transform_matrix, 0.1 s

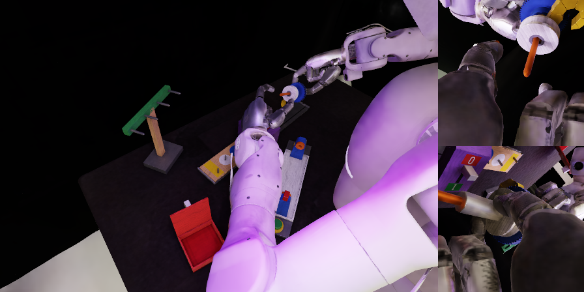R 410 -101 213, -3 57 -82, -100 6 7, 15, tips -53 -84 193, -47 -102 193, -28 -77 100, -9 -79 93, 10 -87 83. L 404 17 246, 4 -99 -13, 100 4 0, 59, tips -58 62 199, -56 132 200, -23 75 103, -3 77 97, 16 85 87. Camera 59 525 703, 52 -42 -75, -63 -78 -1
right matrix: -0.093 -0.995 -0.027 0.410 -0.821 0.062 0.567 -0.101 -0.563 0.075 -0.823 0.213; gripper: 0.015; thumb: -0.053 -0.084 0.193; index: -0.047 -0.102 0.193; middle: -0.028 -0.077 0.100; ring: -0.009 -0.079 0.093; little: 0.010 -0.087 0.083
left matrix: -0.006 0.999 0.036 0.404 0.126 0.036 -0.991 0.017 -0.992 -0.002 -0.126 0.246; gripper: 0.059; thumb: -0.058 0.062 0.199; index: -0.056 0.132 0.200; middle: -0.023 0.075 0.103; ring: -0.003 0.077 0.097; little: 0.016 0.085 0.087

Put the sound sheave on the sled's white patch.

right matrix: -0.093 -0.995 -0.028 0.410 -0.822 0.061 0.567 -0.101 -0.563 0.075 -0.823 0.213; gripper: 0.000
left matrix: -0.005 1.000 0.029 0.405 0.126 0.030 -0.992 0.006 -0.992 -0.002 -0.126 0.240; gripper: 0.062; thumb: -0.057 0.063 0.199; index: -0.055 0.131 0.200
